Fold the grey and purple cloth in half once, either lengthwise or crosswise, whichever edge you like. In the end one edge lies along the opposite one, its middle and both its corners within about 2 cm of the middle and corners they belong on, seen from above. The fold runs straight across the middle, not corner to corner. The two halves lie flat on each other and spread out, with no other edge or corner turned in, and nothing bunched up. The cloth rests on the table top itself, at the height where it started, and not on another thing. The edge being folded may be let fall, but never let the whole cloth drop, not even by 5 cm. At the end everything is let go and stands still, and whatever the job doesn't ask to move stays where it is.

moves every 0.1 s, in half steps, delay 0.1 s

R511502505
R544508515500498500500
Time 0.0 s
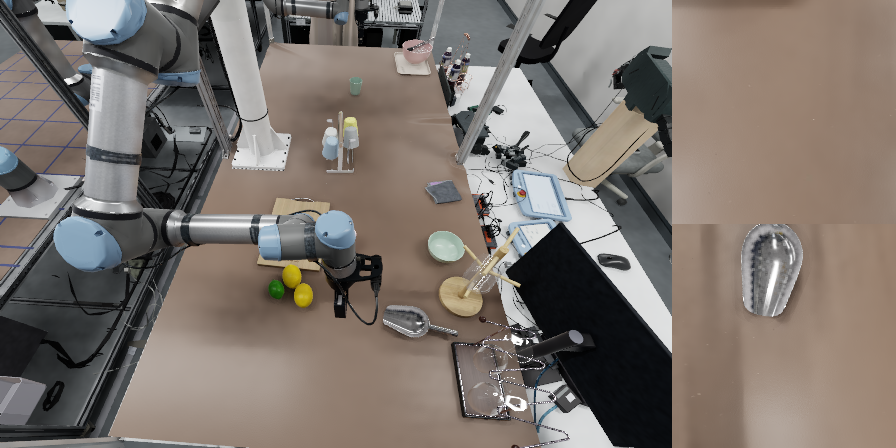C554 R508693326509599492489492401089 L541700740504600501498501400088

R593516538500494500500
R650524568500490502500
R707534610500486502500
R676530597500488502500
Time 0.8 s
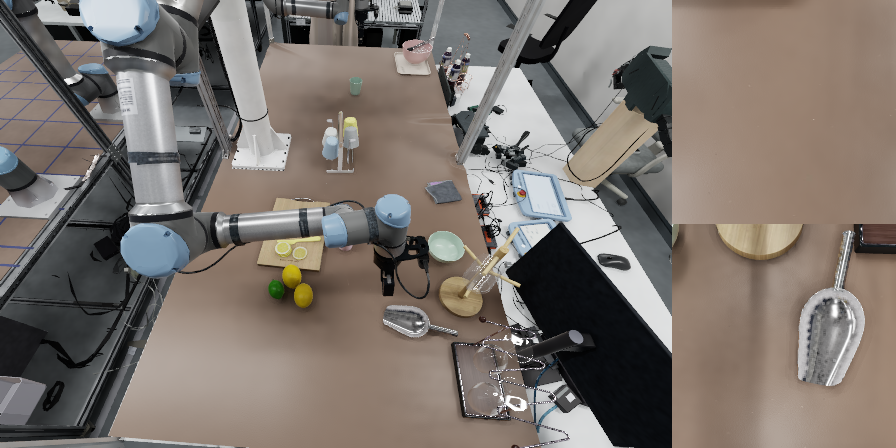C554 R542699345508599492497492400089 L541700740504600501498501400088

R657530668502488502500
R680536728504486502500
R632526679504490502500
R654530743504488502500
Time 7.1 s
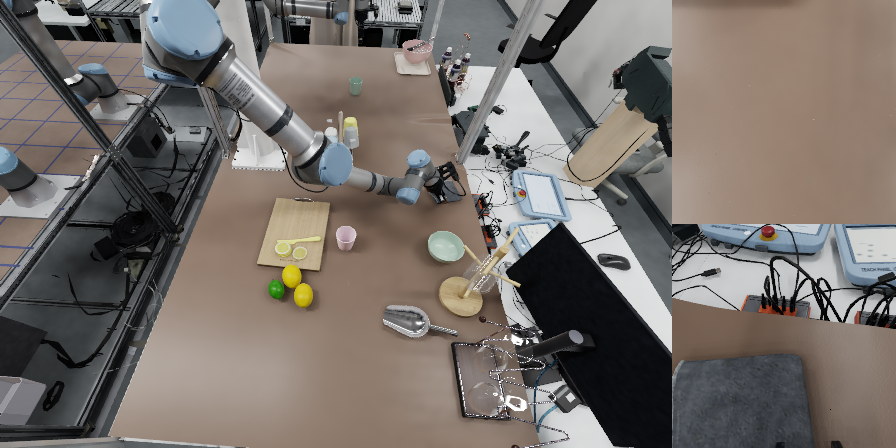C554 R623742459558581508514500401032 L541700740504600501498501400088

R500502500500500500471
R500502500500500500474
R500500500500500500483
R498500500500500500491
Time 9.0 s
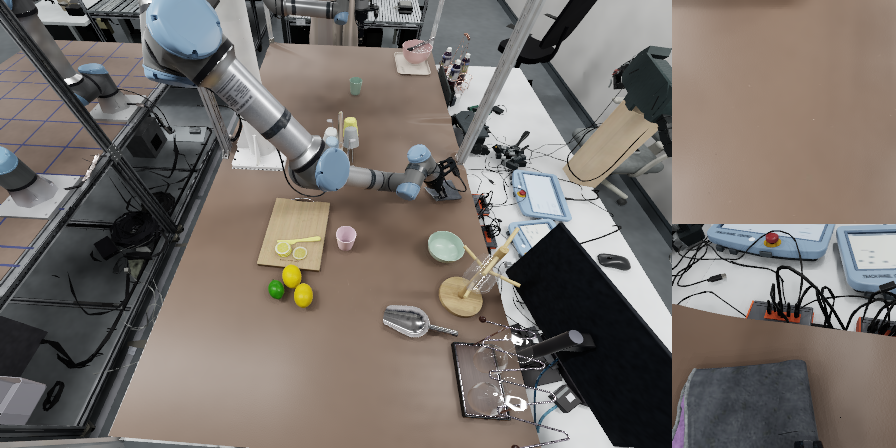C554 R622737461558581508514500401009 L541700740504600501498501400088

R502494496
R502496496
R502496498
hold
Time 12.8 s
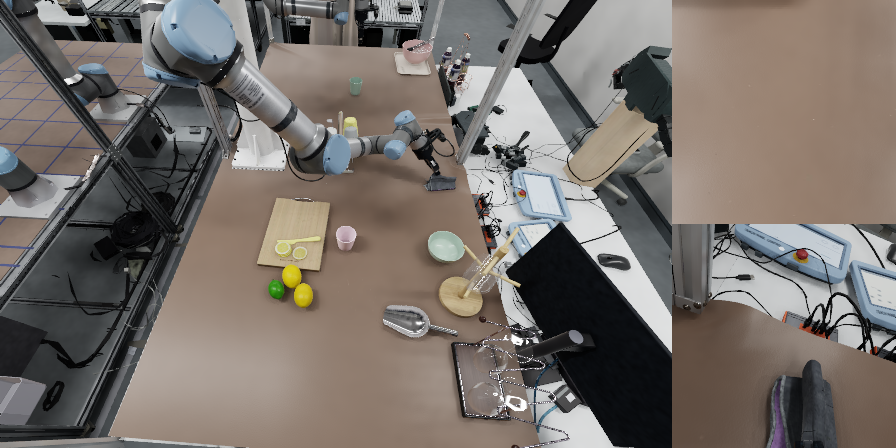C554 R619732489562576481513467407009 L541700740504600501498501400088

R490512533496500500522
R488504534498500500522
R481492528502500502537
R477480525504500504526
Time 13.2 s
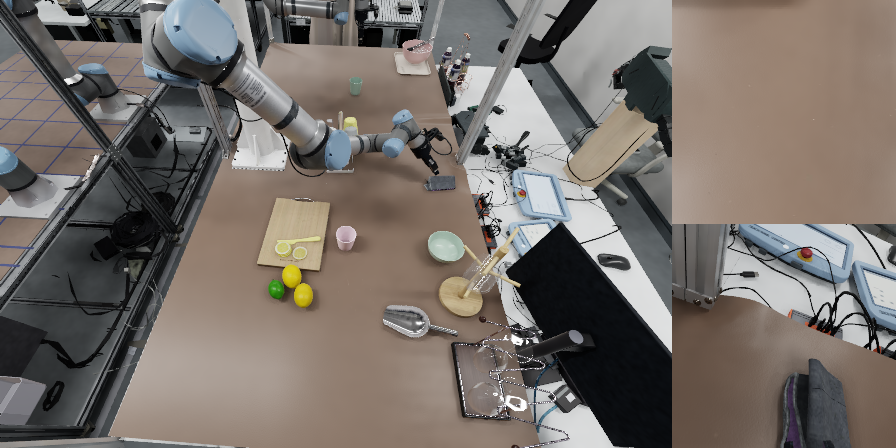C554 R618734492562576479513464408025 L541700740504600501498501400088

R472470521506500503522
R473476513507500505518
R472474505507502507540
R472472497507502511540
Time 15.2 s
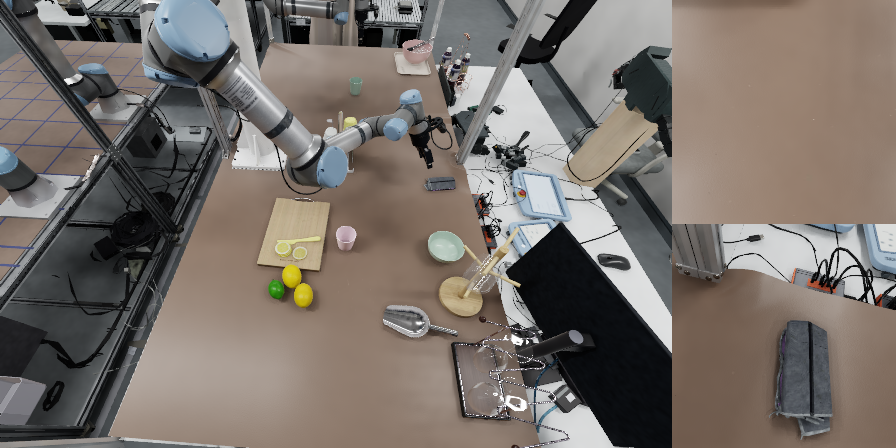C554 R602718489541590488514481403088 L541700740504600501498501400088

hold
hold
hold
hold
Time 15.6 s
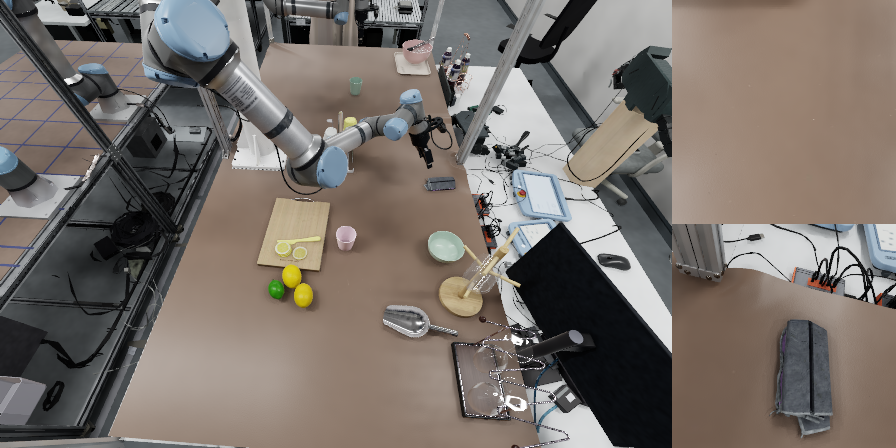C554 R602718489541591488514481403088 L541700740504600501498501400088

hold
hold
hold
hold
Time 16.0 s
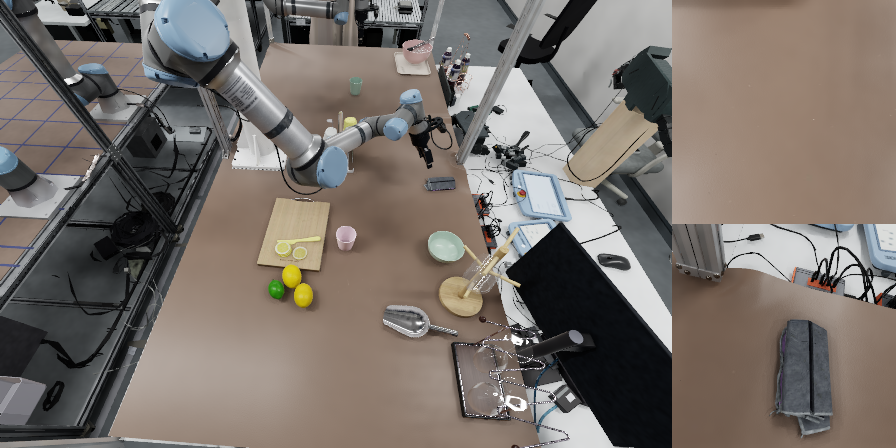C554 R602718489541591488513481403088 L541700740504600501498501400088

hold
hold
hold
hold
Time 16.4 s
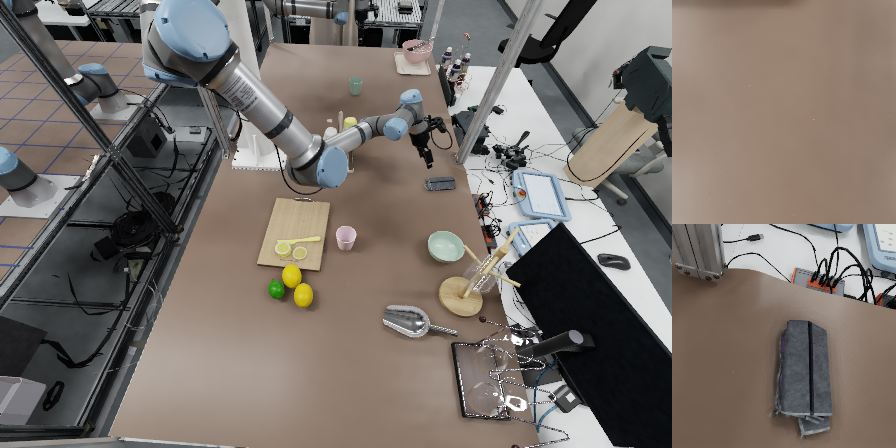C554 R602718489541591488513481403088 L541700740504600501498501400088

done
